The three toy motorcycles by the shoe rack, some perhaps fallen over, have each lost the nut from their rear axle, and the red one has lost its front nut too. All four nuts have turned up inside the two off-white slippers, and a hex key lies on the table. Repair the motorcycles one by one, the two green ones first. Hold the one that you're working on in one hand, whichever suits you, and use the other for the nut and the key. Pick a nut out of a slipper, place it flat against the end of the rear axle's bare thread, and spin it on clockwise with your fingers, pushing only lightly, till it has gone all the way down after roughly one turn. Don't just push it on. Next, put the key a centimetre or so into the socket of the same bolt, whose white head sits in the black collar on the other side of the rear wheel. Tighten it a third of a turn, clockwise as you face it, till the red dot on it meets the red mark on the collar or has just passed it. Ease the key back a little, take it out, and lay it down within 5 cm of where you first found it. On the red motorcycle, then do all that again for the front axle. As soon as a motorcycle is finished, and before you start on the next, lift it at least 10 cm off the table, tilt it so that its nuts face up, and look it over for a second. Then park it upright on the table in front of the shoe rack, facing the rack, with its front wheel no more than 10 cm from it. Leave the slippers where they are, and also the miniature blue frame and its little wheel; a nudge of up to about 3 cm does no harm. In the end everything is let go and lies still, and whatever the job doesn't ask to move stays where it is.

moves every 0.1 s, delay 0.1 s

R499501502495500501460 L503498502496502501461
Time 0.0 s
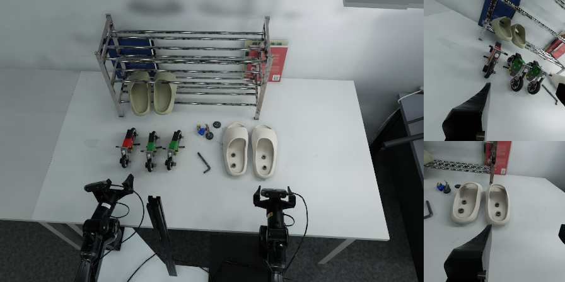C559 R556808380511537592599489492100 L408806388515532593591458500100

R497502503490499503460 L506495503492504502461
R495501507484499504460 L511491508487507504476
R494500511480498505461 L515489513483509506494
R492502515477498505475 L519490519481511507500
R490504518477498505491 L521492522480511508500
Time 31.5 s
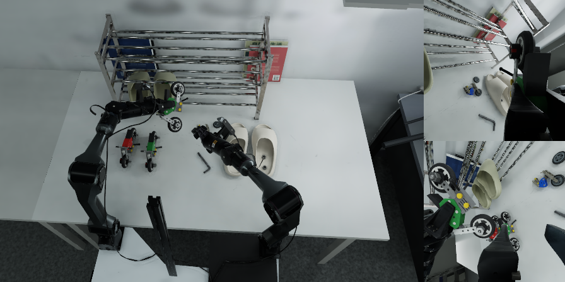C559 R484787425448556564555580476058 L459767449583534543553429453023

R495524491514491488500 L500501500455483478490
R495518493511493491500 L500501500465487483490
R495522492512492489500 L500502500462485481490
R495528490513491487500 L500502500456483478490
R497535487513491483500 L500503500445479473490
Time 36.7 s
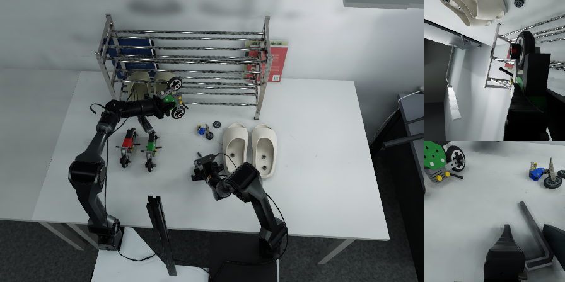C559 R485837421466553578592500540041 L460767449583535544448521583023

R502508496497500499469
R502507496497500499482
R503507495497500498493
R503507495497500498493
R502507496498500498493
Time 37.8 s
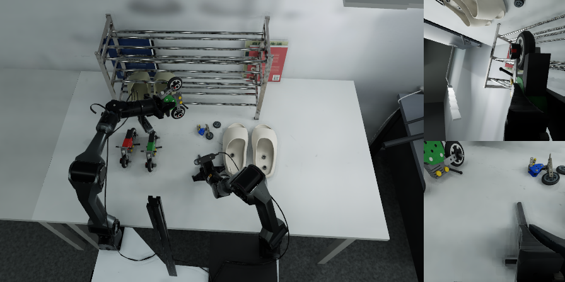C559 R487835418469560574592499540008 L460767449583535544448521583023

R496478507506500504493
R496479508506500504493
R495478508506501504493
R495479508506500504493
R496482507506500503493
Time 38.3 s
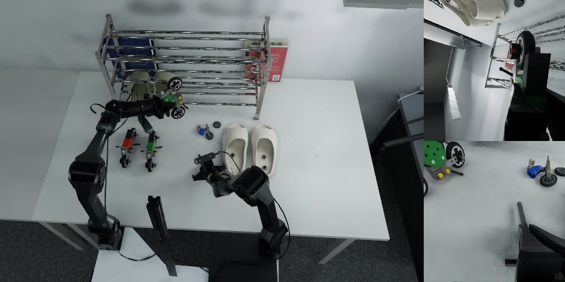C559 R487834418469560574592499540008 L460767449583535544448521583023

R497487507505501503493
R497490505504500502493
R497493504
R498496502
R499499501
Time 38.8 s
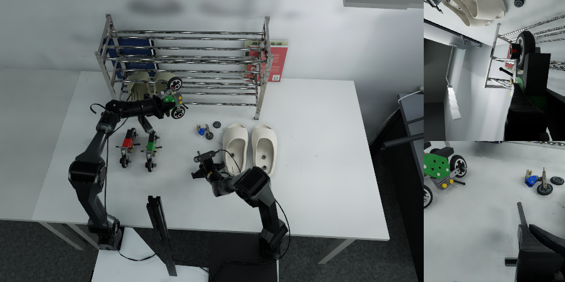C559 R486830420467556576592500539008 L460767449583535544448521583023

hold
hold
hold
hold
R500492500
R500484500
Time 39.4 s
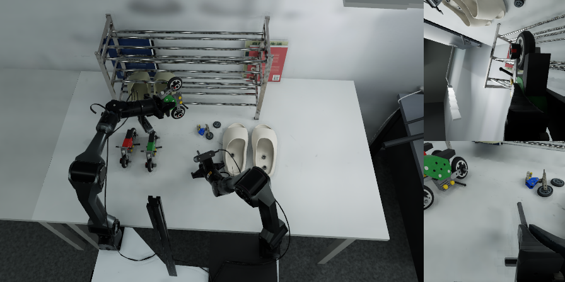C559 R486829420467555577592500540008 L460767449583535544448521583023

R501472502499492496493
R503467503497485493493
R503470501497480490493
R502476497497479489493
R508478498498484486493
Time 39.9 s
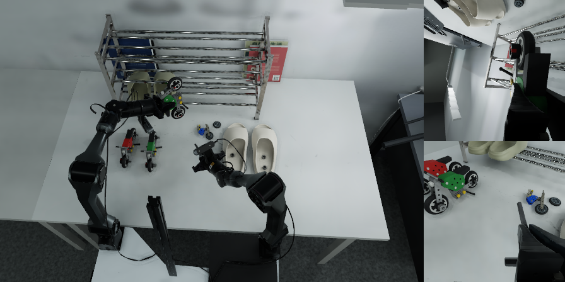C559 R485816422457556571584495554008 L460767449583535544448521583023

R516476501500488482493
R514467500503489480493
R508461498505489479493
R505462498506491479493
R505467499507495479493
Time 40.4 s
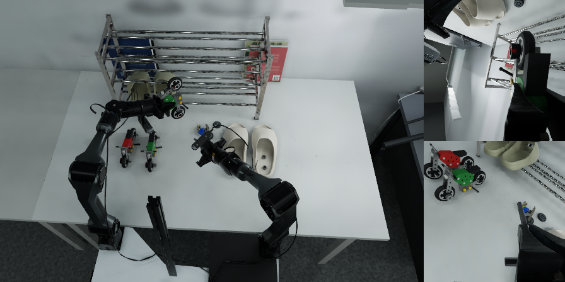C559 R488801422458562566569475568008 L460767449583535544448521583023

R505471500508499479493
R505473502510502479493
R505476503511503479493
R504480502512503478493
R503485502511503478493
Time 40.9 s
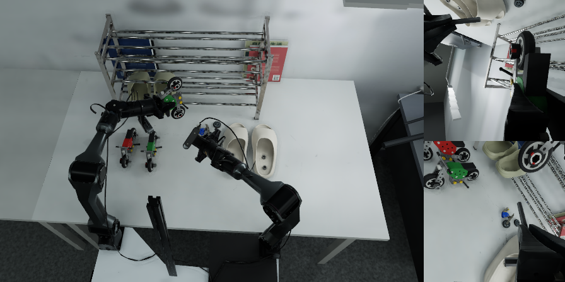C559 R487788423472561574554446565008 L460767449583535544448521583023

R502490502511503477493
R502494503511503477493
R501495503511503477493
R500494503512504477493
R499492502513504478493
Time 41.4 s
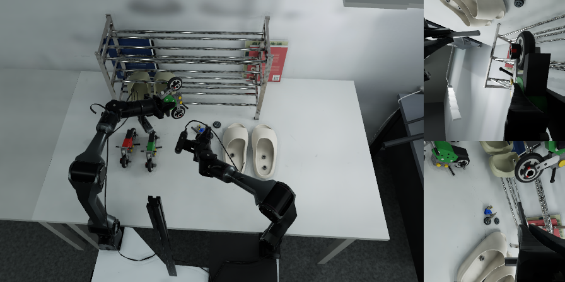C559 R485782424487552584534422553008 L460767449583535544448521583023

R497490501515504478493
R495488501515504479493
R492487500516503480493
R490487499517503480493
R491491505513503485493
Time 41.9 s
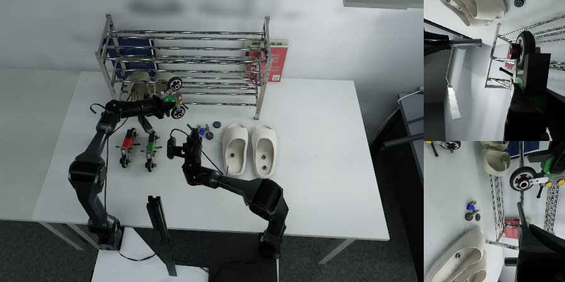C559 R480777423499535594509407535008 L460767449583535544448521583023

R494495509509503490493
R496499511505503494493
R499500510504504495493
R503500508503504496493
R505501508502504497493
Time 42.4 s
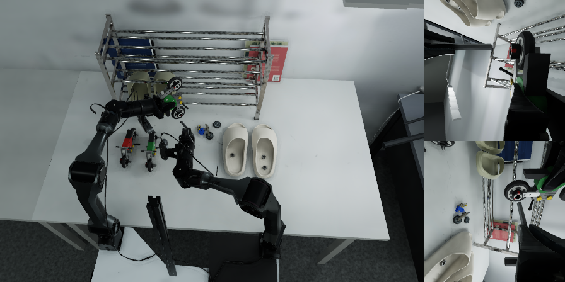C559 R474776425500526597500403526008 L460767449583535544448521583023

R505501510501505497493
R504502511501504498493
R504503510501504498493
R505503507501504498493
R505502505501503498493
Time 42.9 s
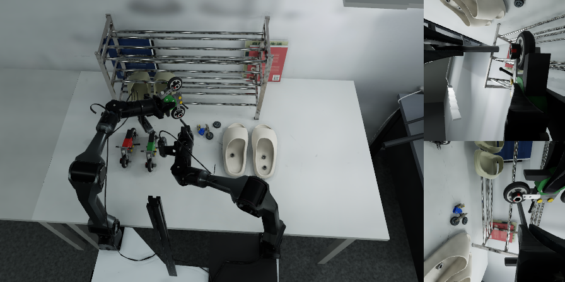C559 R473776428501525597499403525008 L460767449583535544448521583023

R505501504501503498493
R506501504501503498493
R506501504501503498493
R506502503501503498493
R505501502501503498493
R505500502
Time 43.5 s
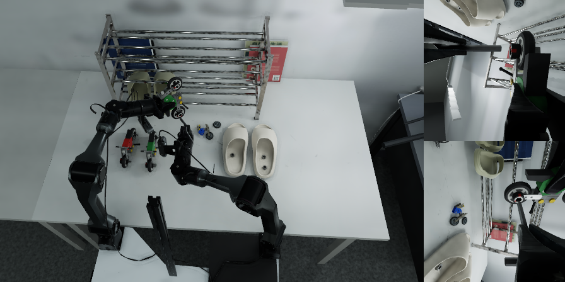C559 R474776429502525597498403525008 L460767449583535544448521583023

R504500501
R502499500
hold
hold
hold
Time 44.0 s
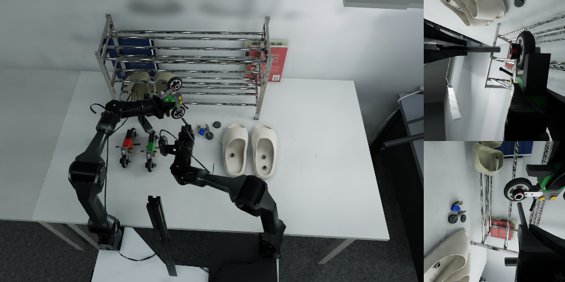C559 R475776429505524597498403524008 L460767449583535544448521583023

hold
R498500503
R497500505
R497500506
R497501507
R496502507
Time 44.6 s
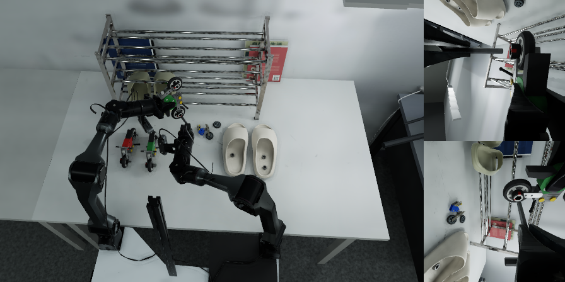C559 R474776430505524597498403524008 L460767449583535544448521583023

R495502507
R496502504
R496501502
R497501501
R497502501
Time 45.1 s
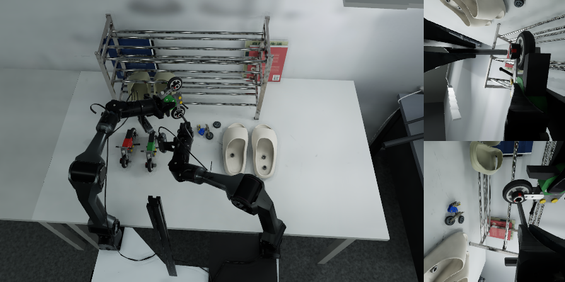C559 R474776432506523597498403523008 L460767449583535544448521583023

R497502501
R497502501
R497502500
R498501500
hold
hold
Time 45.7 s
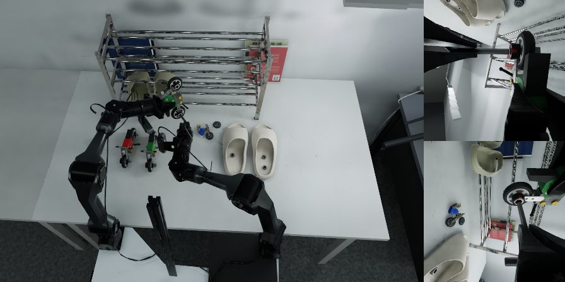C559 R473776432505524597498403524008 L460767449583535544448521583023

hold
hold
R499501502
R498502504
R498501504
R499500502
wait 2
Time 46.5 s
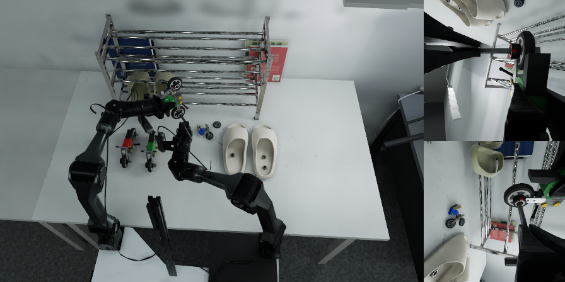C559 R472777433505524597498403524008 L460767449583535544448521583023

hold
R499500502
R498501504
R497501505
R497502505
R498501503
R499501502
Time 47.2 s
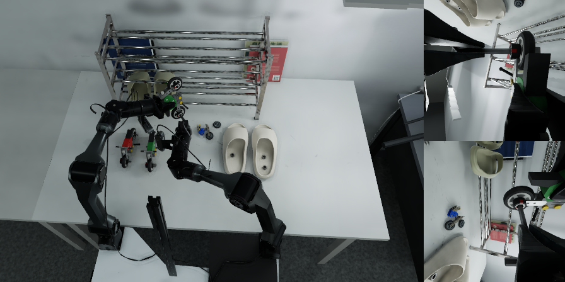C559 R471777435505524597498403524008 L460767449583535544448521583023

R500501501497501504493
R500501500495501508493
R500500500491503513493
R500500499489504518493
R500500498487504521493
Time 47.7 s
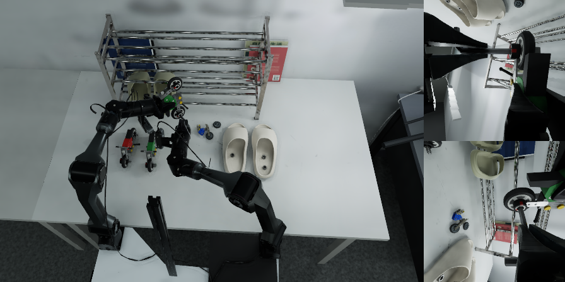C559 R471777436504530595507405530008 L460767449583535544448521583023

R500500498486504522493
R501500498486504522493
R501500498486504522493
R501500498486504522493
R501500498486504522493
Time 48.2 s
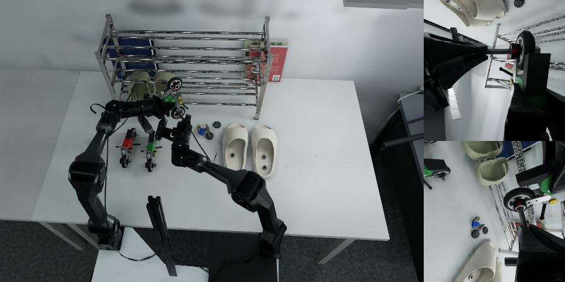C559 R471777436499548588536418545008 L460767449583535544448521583023

R501500498486504522493
R500500498486505521493
R500500498487505521493
R500500498487504522493
R500500498487504522493
